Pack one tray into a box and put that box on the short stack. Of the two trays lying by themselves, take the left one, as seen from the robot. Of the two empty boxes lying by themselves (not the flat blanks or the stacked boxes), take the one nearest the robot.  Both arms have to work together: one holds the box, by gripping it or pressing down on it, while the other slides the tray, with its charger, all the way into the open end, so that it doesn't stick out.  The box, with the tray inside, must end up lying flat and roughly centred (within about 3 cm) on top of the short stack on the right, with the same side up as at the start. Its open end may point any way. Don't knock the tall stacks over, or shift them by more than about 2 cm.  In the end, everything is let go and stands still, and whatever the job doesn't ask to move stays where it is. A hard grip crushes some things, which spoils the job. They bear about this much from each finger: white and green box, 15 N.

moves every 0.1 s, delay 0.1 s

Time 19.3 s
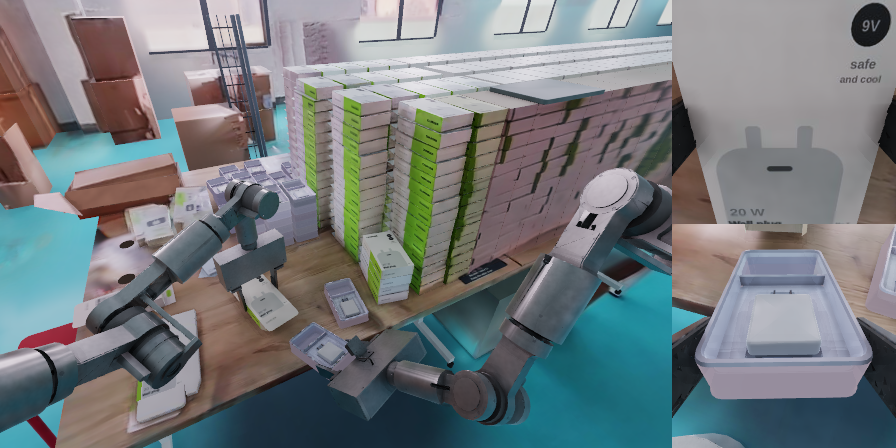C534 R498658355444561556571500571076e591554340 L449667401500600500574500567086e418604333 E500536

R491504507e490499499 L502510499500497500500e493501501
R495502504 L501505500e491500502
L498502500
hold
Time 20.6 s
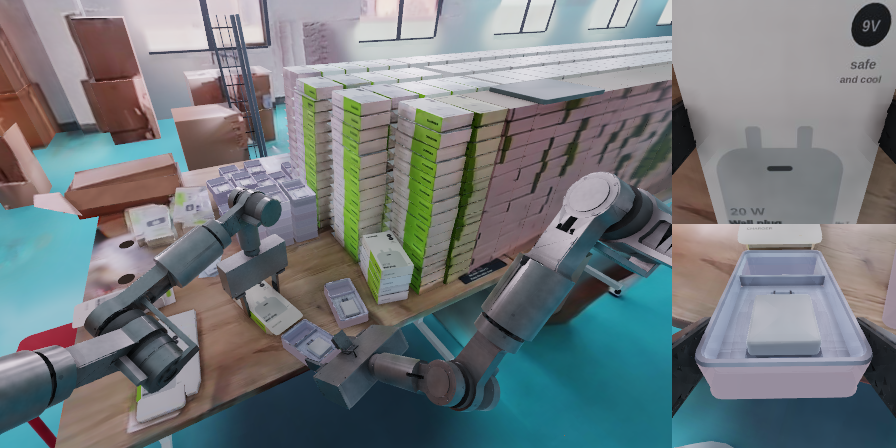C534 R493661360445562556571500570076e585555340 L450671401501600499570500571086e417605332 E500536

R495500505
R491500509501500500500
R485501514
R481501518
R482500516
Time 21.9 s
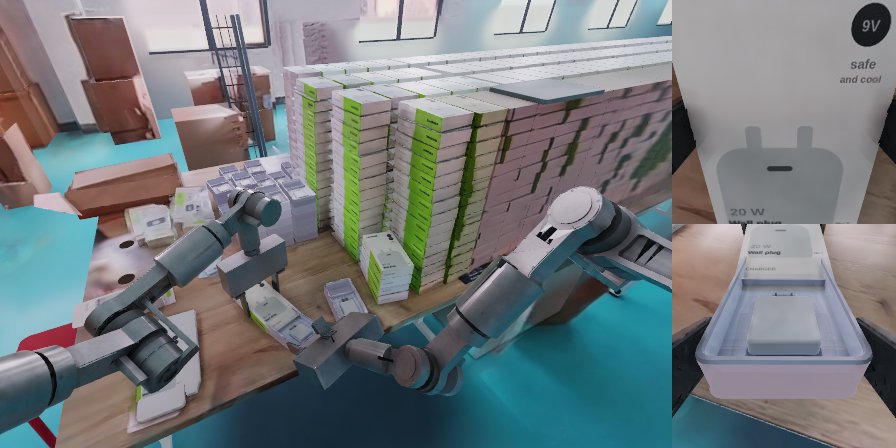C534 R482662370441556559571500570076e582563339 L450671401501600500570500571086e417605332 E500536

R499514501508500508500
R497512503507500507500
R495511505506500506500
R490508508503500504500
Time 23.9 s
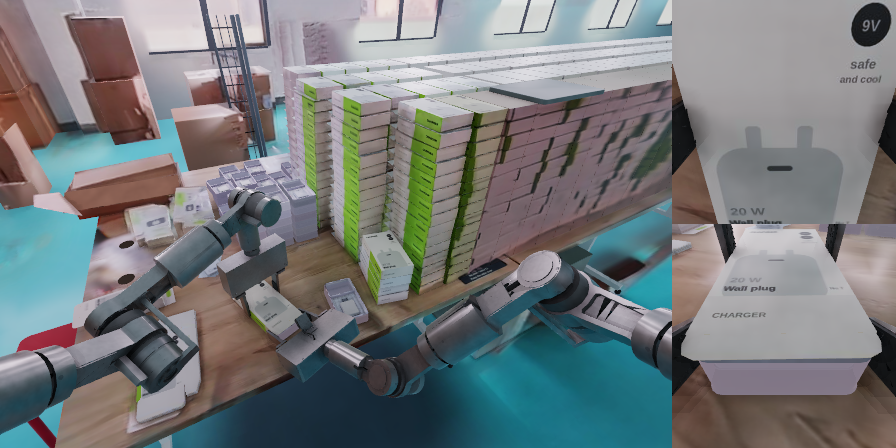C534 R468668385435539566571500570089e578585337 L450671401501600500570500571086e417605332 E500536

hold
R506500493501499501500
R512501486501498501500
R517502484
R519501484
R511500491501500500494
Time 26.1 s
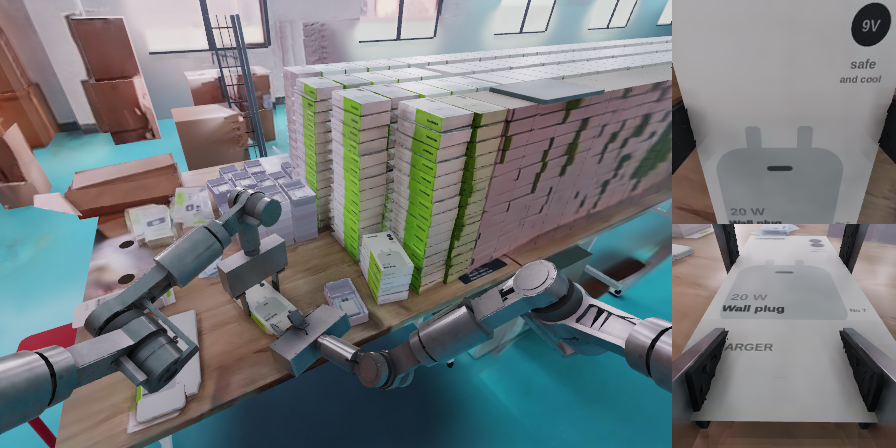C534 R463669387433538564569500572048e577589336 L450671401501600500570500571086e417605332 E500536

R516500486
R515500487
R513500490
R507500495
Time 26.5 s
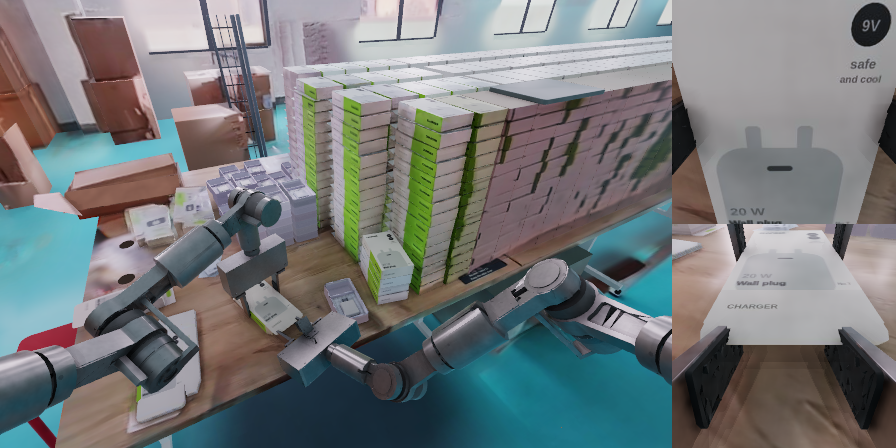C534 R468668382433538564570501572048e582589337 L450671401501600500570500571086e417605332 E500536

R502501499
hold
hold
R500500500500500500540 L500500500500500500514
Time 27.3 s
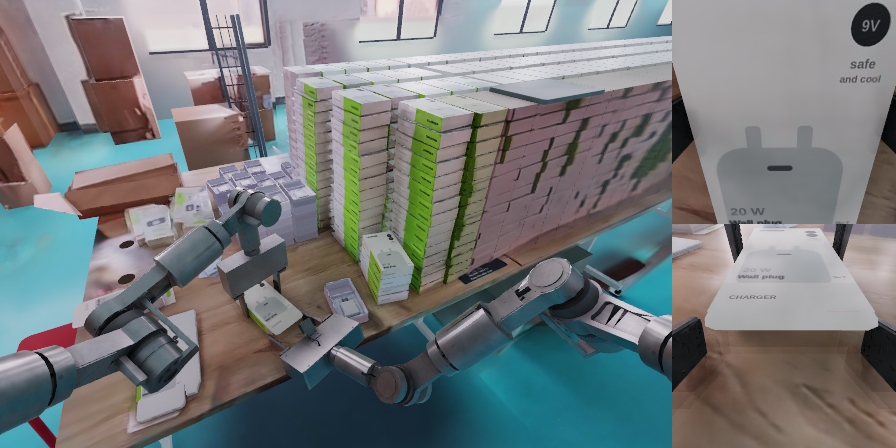C534 R470669381433538564570501572093e583589337 L450671401501600500570500571094e417605332 E500536

hold
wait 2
R500500502 L500490500
R500501505499501501500 L500479500
R496501507 L497466500500500501500
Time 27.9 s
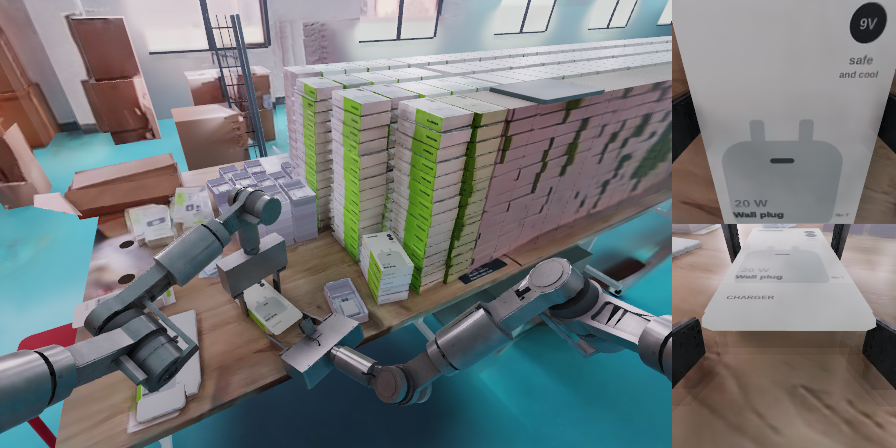C534 R470669382434538565570500571094e583589337 L450668401500600499571500571094e417604333 E500536

R493501508 L494457500501500502500
R493500507 L487455501503499502500
R493500505 L480458501503498503500e481486508
R496500503 L478468501503498503500e480488507
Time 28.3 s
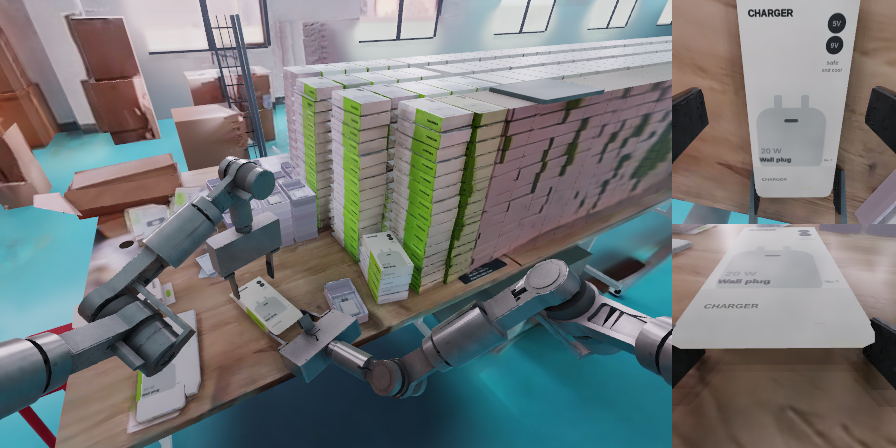C534 R468669385434538565570501571094e582589337 L446651401498600502570500572094e415599335 E500536

L479476502503499503500
L489489501
L497497500
hold
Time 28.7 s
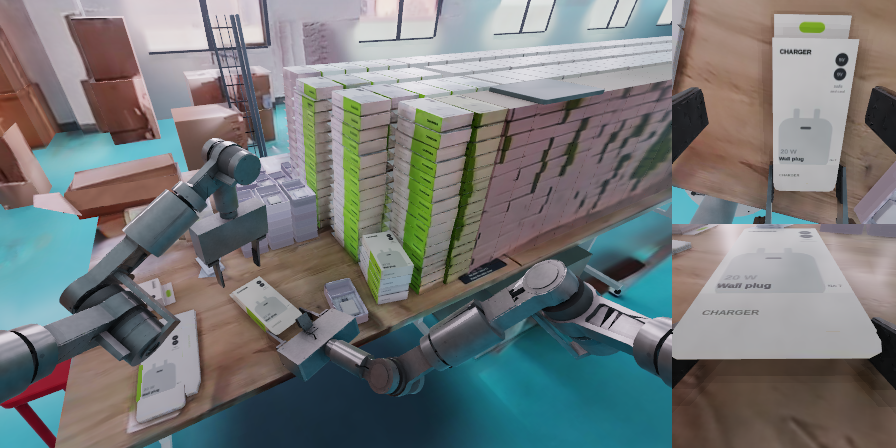C534 R468669386434538565570501571094e581589336 L439643401495600505569500573094e409596337 E500536

hold
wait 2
R495499502501499499500
R491499504
R489499506
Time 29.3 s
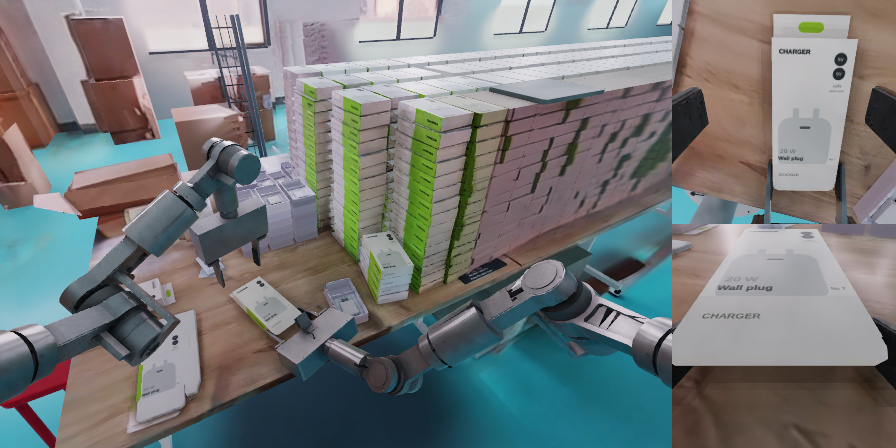C534 R466669386434538565570500571094e580589336 L440643401495600505569500573094e409596337 E500536

R489500508
R487500511
R485500514
R484500514496500496500
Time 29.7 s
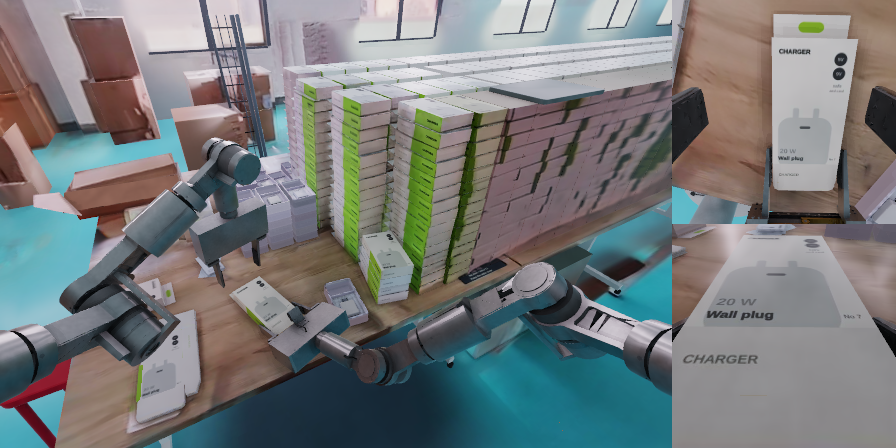C534 R461669391434538565570500572094e576589335 L440643401495600505569500573094e409596337 E500536

R484501513492500492500
R487498511492500492500e480478499
R490499507492500492500e480477498
R494500504495500496495
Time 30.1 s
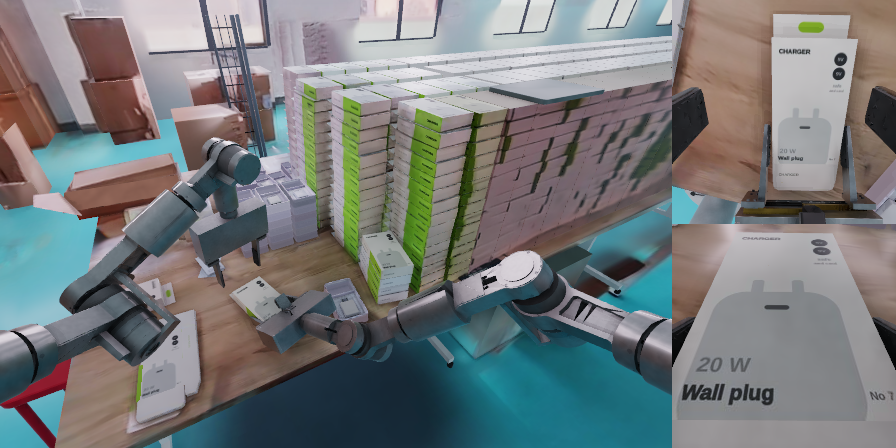C534 R456669396438551560570500572094e568583334 L440643401495600505569500573094e409596337 E500536

R496498502499500499495
R500500500500500500495
R500500500500500500495
hold
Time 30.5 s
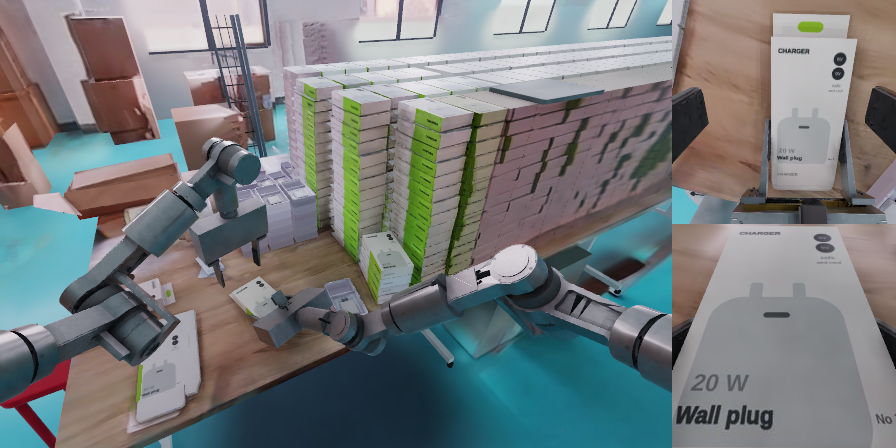C534 R454669397440554559570500572088e565580334 L440643401495600505569500573094e409596337 E500536

hold
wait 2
R500500500500500500495
R500500500500500500495
hold
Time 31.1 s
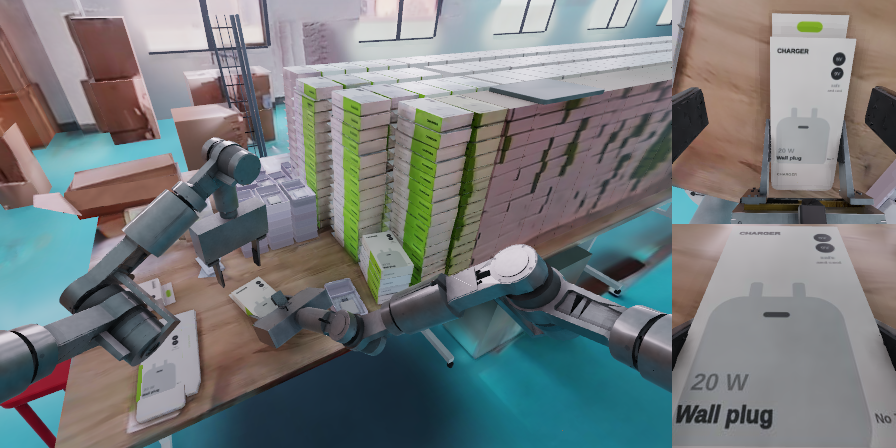C534 R454669397440554559570500572086e565580334 L440643401495600505569500573094e409596337 E500536

hold
hold
R500500500500500500508
hold
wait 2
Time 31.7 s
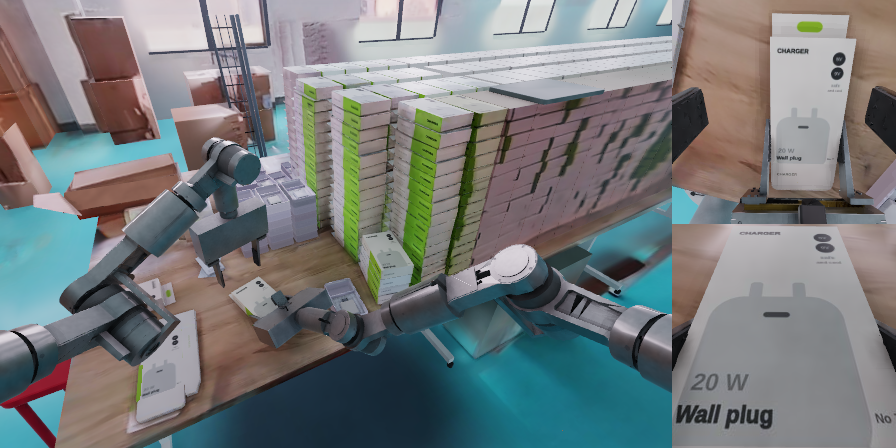C534 R454669397440554559570500572086e565579334 L440643401495600505569500573094e409596337 E500536

R502490500
R503480499
R514472499500501500500
R524470497499502499500
R541475495499504498500
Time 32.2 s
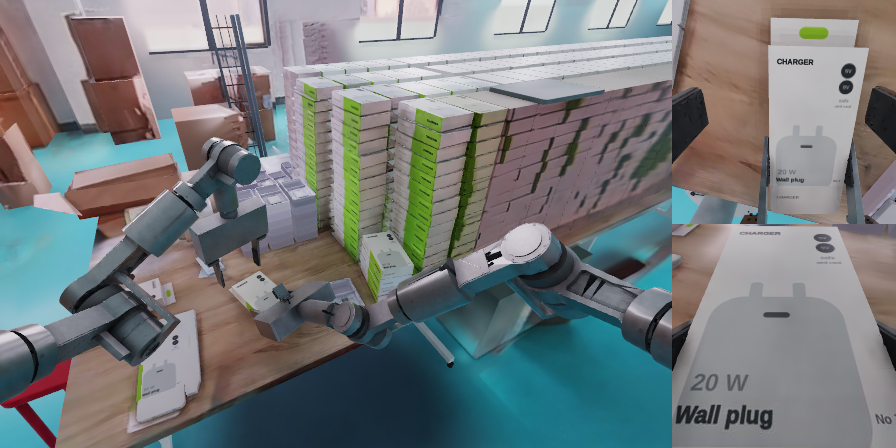C534 R457660395440555558570501571086e569571336 L440643401495600505569500573094e409596337 E500536

R554482493499505498500
R560479497499507499500e542469508
R560471501500509500500e540466505 Le495497502
R553468505501510500500 Le494496502
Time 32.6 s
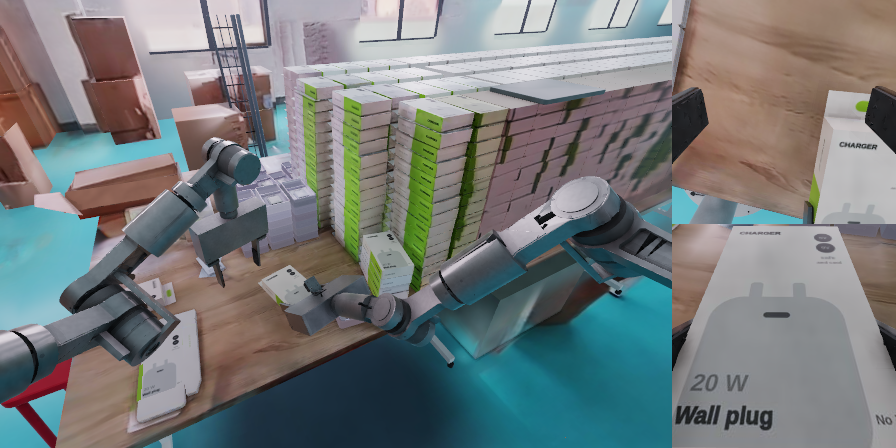C534 R480652392446557562576501565086e582556339 L440643401494600504569501573094e409596337 E500536

R546467508501510500500
R535474507501508500500
R525483505501506500500
R513491504500503500500
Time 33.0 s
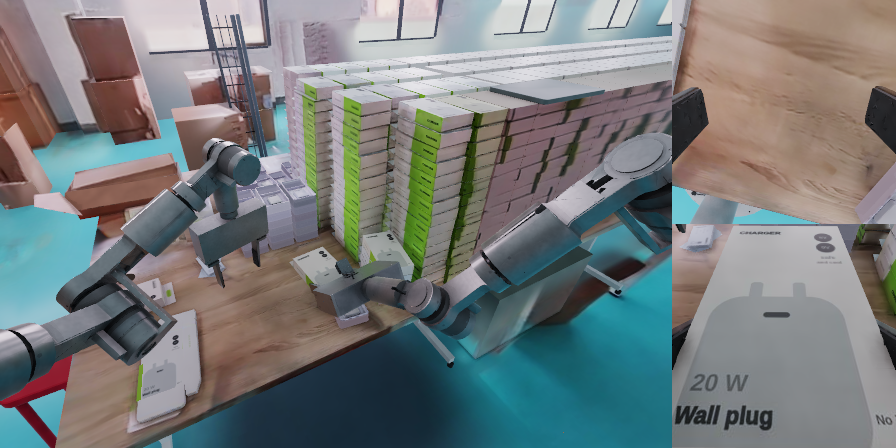C534 R496640394454556569584500555086e592543339 L440643401494600504569501573094e408595337 E500536

R504497501
hold
hold
hold
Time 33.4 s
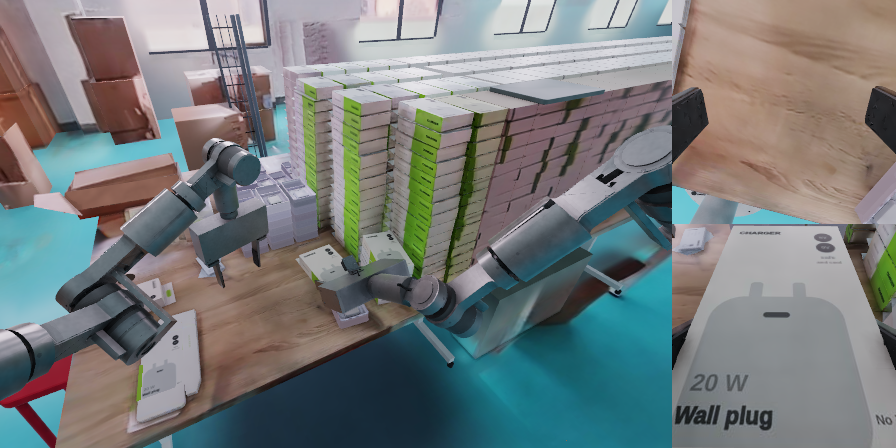C534 R499638394456557570585501553086e594541338 L440643401494600504569501573094e408595337 E500536

hold
R510494502500502500500
R520488504500504500500
R530484507501507500500
R535483508501508501500
R537484510501507501500
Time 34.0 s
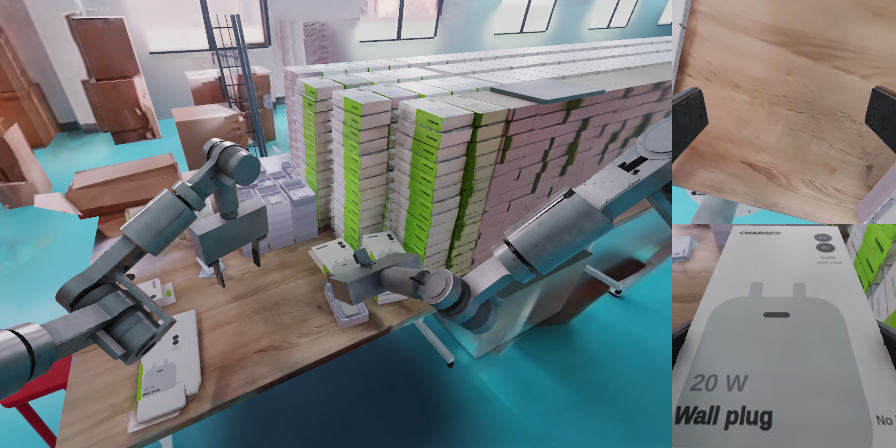C534 R508633396460556573588501548086e598536337 L440643401494600504569501573094e408595337 E500536

R538485512501507500500
R538488514500508500500e516484494
R538491515500508500500e516486494
R535495520501507500500
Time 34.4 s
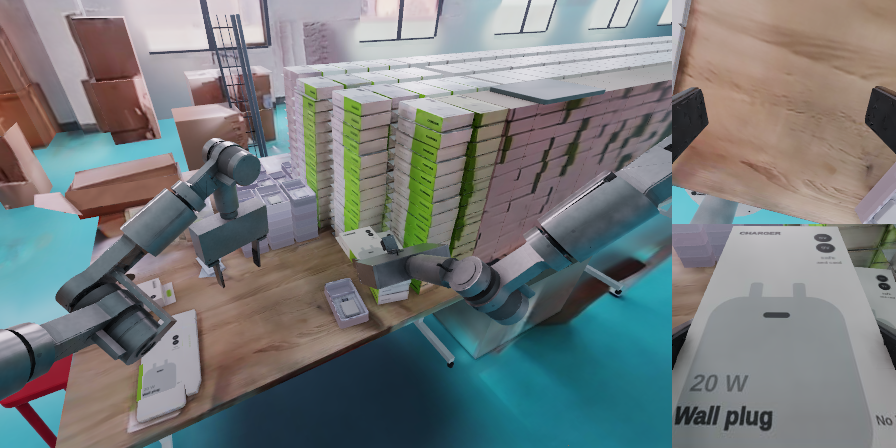C534 R524628401468555577593501538086e606531335 L440643401494600504569501573094e408595337 E500536

R532498525501506500500
R520503531500505500500
R508507535500504500500
R501513524
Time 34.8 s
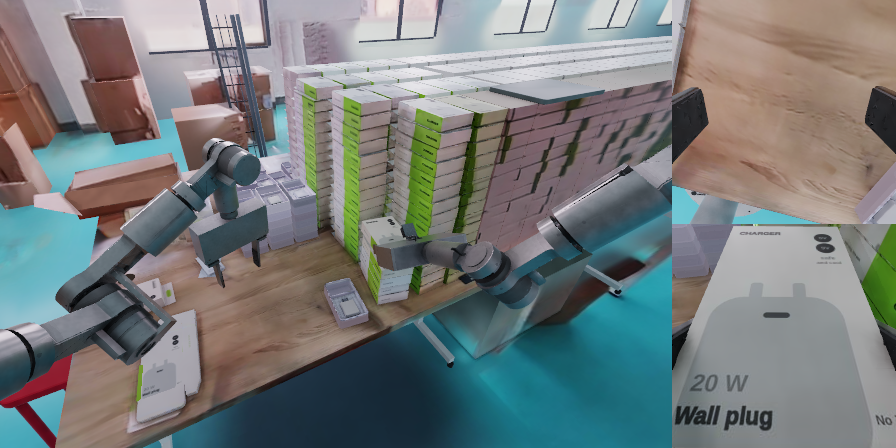C534 R536628413476555580596500529086e611531335 L440643401494600504569501573094e408595337 E500536

R498516513
R498515505
R499513501
R500510500
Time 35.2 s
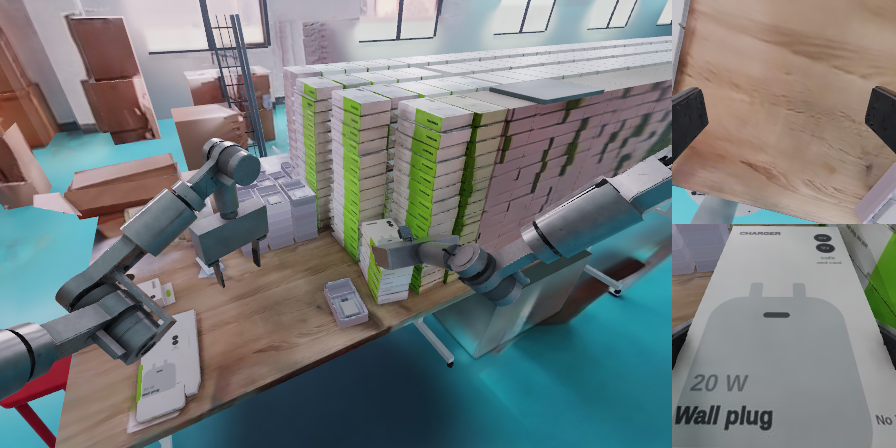C534 R535634418476555580596500528086e609536337 L440643401494600504569501573094e408595337 E500536

R500507500
R500503500
hold
hold
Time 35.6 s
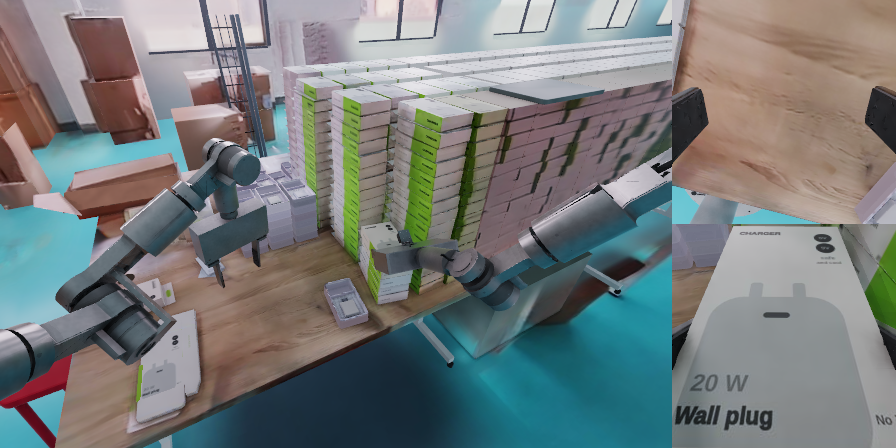C534 R535636418476555580596500528086e609538337 L440643401494600504569501573094e408595337 E500536

hold
R500501500500500500514
R500501500500500500509
hold
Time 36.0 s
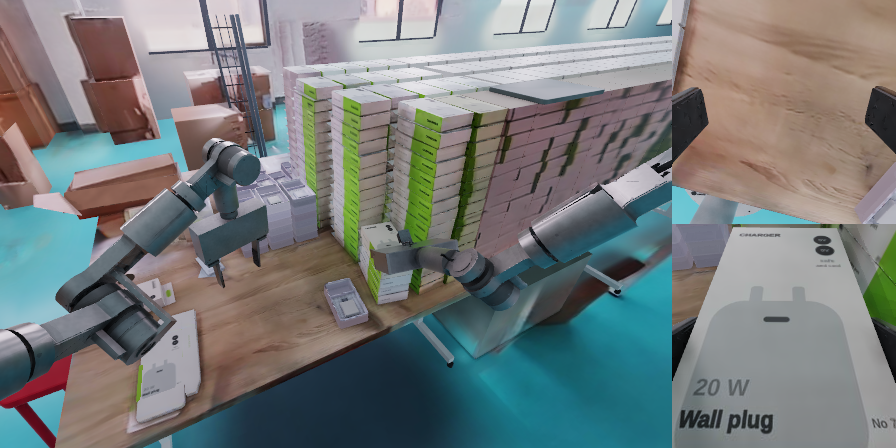C534 R535636418476555580596500528093e609538337 L440643401494600504569501573094e408595337 E500536

hold
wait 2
R502492494
R504483488
R507474476
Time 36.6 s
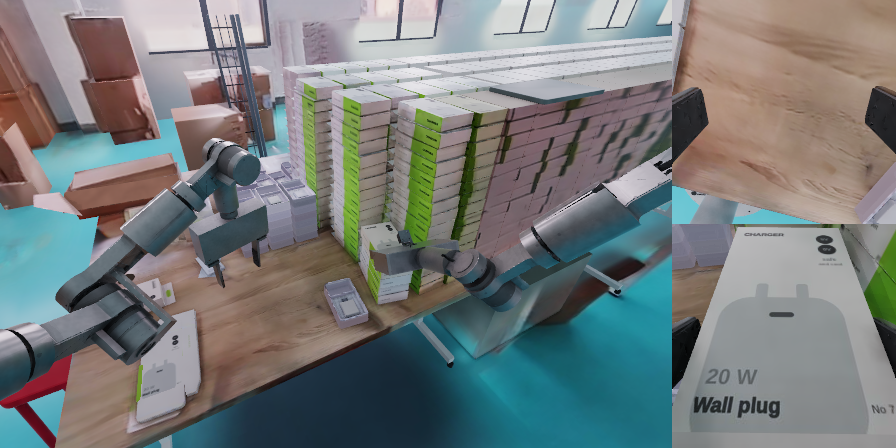C534 R535634416476555580596500529094e609536337 L440643401494600504569501573094e408595337 E500536

R511470467
R511475468
R510484470
R506493484
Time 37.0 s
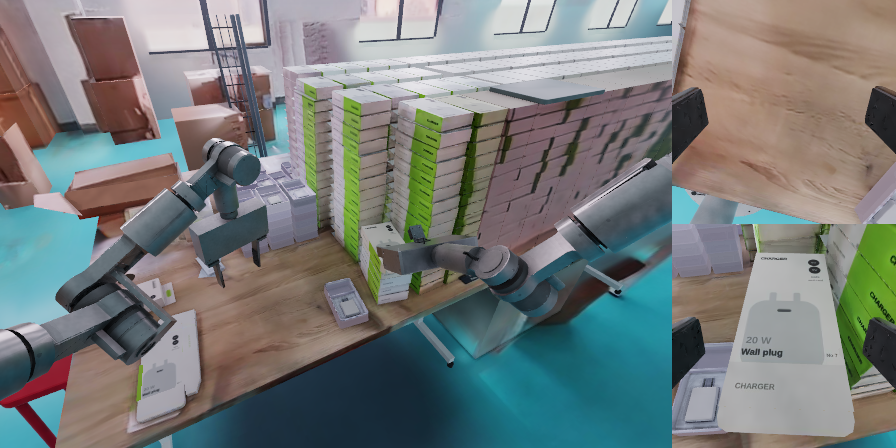C534 R538624403476555580596501529094e614526333 L440643401494600504569501573094e408595337 E500536

R502498496
hold
hold
hold
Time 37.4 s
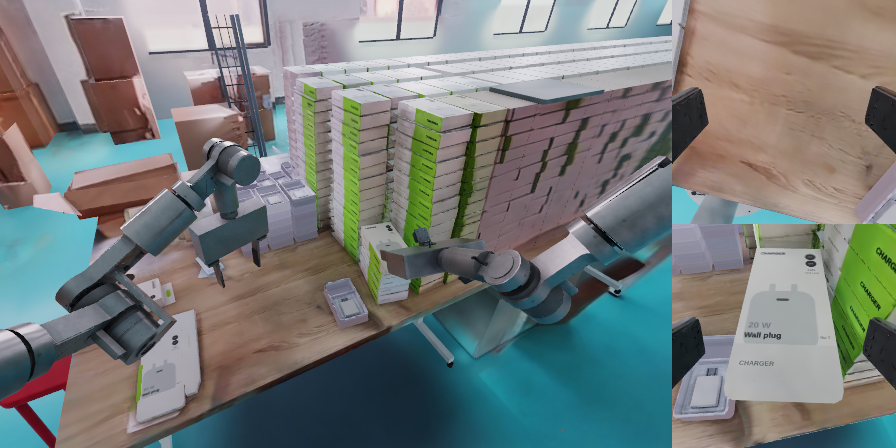C534 R539623400476555580596501529094e615525332 L440643401494600504569501573094e408595337 E500536

hold
hold
hold
hold
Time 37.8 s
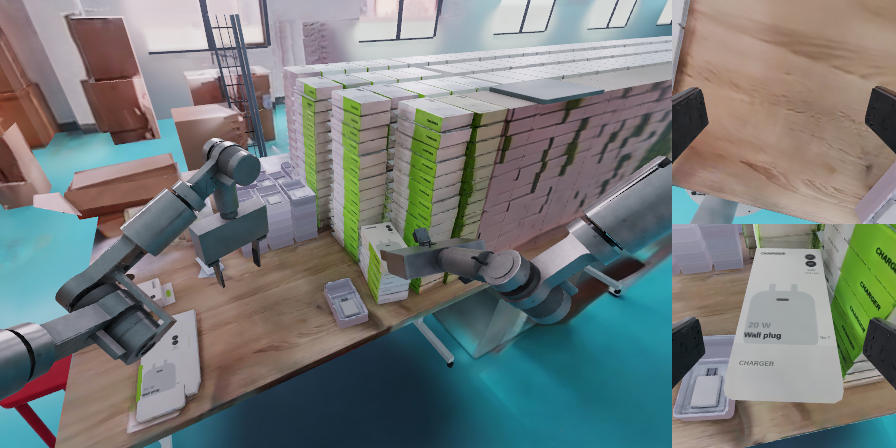C534 R539623400476555580596501529094e615525332 L440643401494600504569501573094e408595337 E500536

hold
hold
hold
hold
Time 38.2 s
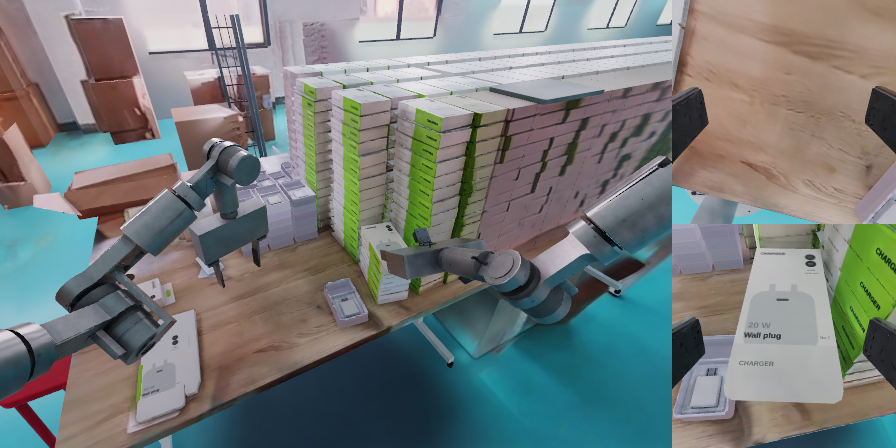C534 R539623400476555580596501529094e615525332 L440643401494600504569501573094e408595337 E500536

hold
hold
hold
hold
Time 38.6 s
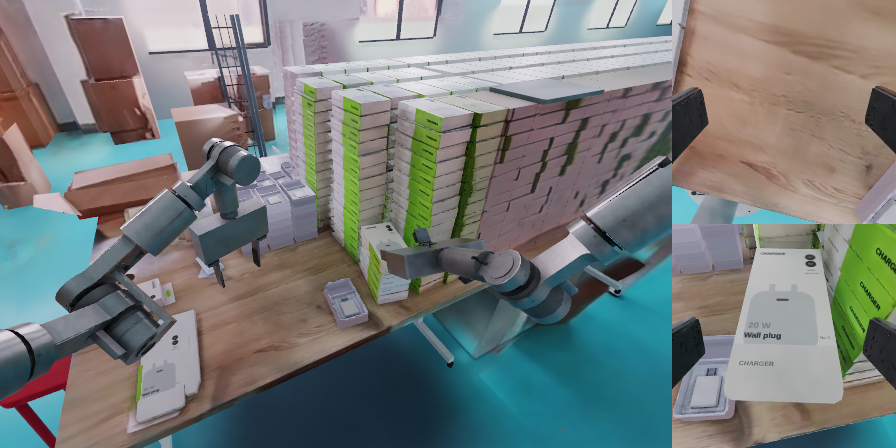C534 R539623400476555580596501529094e615525332 L440643401494600504569501573094e408595337 E500536

done
